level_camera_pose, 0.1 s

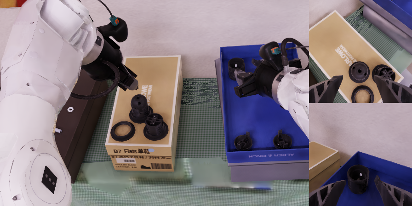R 91 793 703, -41 46 79, 89 2 45, 48. L -161 737 648, 32 92 22, 66 -5 -75, 51. Camera 957, -11 78 62, 99 14 0
R523698426459546579589502545048 L460684412532592522566495425051

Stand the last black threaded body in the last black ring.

R522699426455547576587503549048 L460684412532592522566495425052
